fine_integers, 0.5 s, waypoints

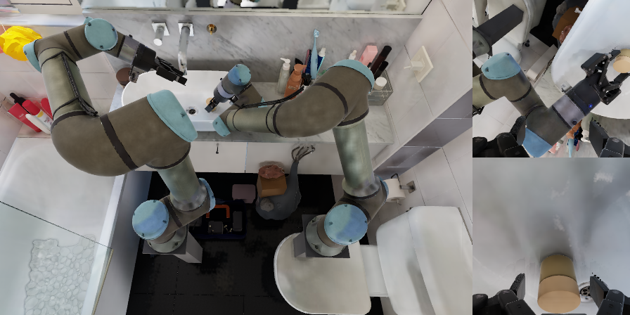R 583 165 34, 25 43 -86, -87 50 0, 76. L 482 240 302, -1 -80 -60, 84 32 -44, 74. Camera -185 36 988, 45 1 -89, 2 -100 0
58266,16473,3404,-13325,23056,3561,7592,48163,23975,30150,11927,21811,-11029,7429

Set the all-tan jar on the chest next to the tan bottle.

58410,16798,2936,-13318,23059,3560,1588,48178,23962,30159,11928,21823,-11007,7376
